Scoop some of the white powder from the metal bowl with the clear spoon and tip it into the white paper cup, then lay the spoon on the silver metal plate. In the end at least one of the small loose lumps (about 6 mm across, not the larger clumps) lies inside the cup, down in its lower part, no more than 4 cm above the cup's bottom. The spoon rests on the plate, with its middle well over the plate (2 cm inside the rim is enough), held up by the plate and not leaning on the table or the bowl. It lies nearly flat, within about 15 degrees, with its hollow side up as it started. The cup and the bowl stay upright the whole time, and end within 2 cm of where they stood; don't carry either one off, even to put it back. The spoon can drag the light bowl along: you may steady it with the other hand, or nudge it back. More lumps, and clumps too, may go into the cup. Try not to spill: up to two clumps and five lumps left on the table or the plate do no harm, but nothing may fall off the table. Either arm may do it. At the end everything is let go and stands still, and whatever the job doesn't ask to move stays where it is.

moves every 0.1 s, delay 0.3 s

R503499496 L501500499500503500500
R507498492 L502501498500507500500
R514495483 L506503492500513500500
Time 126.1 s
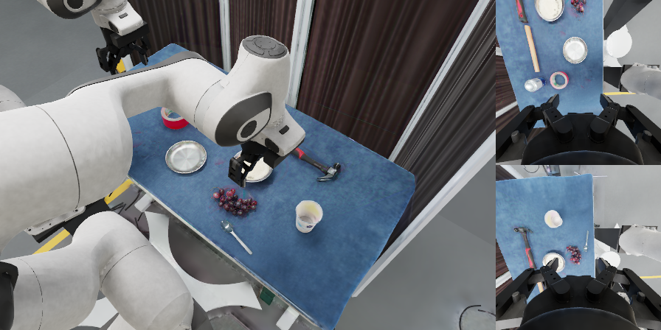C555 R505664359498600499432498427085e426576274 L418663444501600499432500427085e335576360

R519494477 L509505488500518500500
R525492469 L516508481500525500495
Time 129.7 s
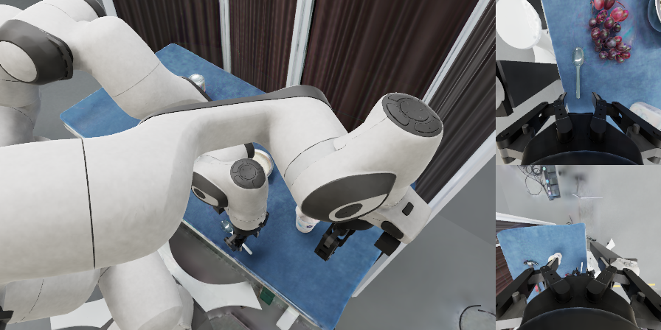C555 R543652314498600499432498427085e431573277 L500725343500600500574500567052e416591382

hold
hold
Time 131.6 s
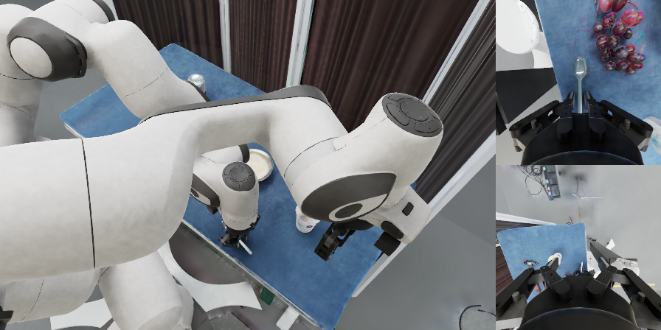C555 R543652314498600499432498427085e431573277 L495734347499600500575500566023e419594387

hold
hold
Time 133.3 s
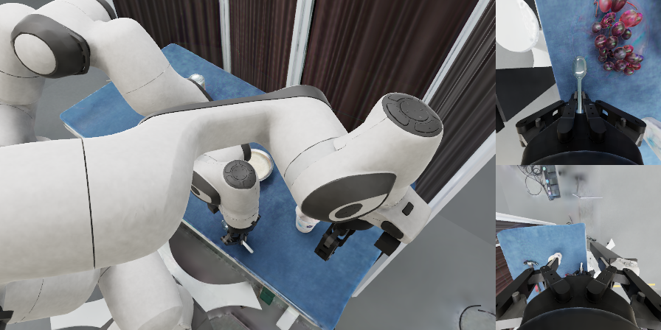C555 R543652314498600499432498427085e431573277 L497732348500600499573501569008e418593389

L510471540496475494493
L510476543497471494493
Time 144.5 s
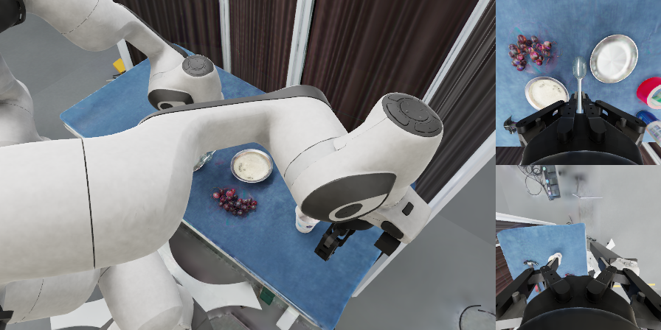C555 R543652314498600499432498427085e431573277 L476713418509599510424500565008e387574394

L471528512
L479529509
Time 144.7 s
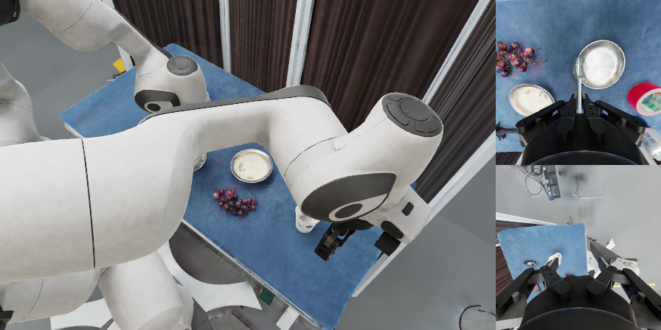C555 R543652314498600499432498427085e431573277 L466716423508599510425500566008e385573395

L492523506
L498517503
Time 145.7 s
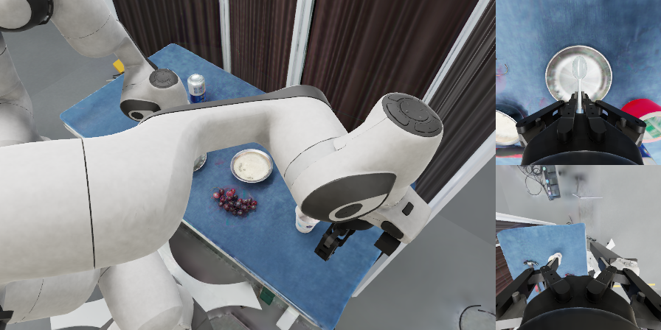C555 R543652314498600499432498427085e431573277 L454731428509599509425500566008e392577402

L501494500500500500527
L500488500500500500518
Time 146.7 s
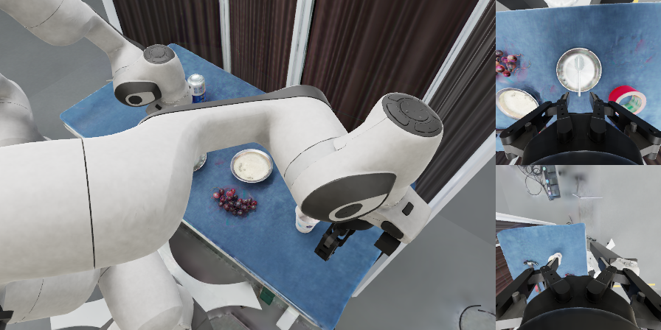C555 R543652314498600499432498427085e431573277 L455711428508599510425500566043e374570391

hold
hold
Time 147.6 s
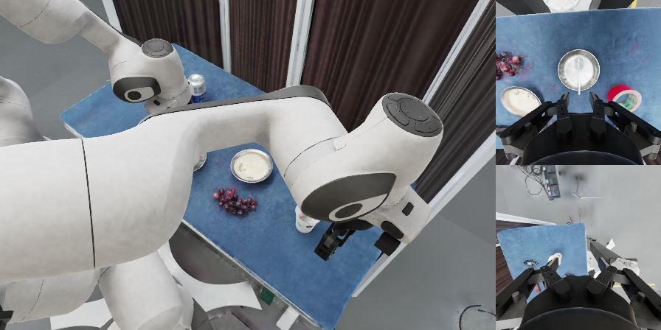C555 R543652314498600499432498427085e431573277 L454709428508599510425500566043e371569389

hold
hold
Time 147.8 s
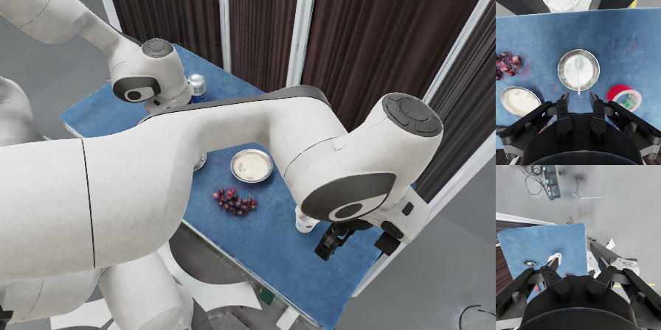C555 R543652314498600499432498427085e431573277 L454709428508599509425500566043e371569389

hold
hold
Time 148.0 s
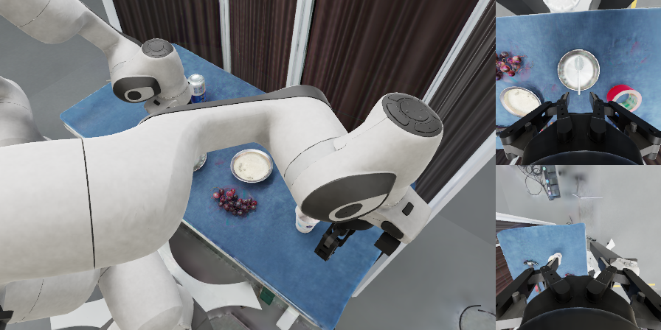C555 R543652314498600499432498427085e431573277 L454709428508599509425500566043e371569389

done
